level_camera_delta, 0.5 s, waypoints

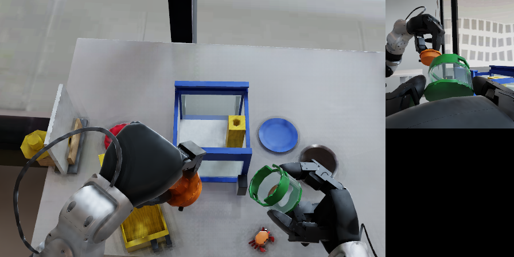R 120 627 247, -91 -31 27, 27 4 96, 57, tips -19 51 130, -21 118 124, -50 42 51. L -26 575 240, 24 93 28, 75 -36 56, 25, tips -6 59 121, -2 94 123, 41 35 57. Camera 773, -1 87 49, 100 1 0

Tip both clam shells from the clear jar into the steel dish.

R570530540486504481483t500500500i500500500 L440550490508503523475t500500500i500500500
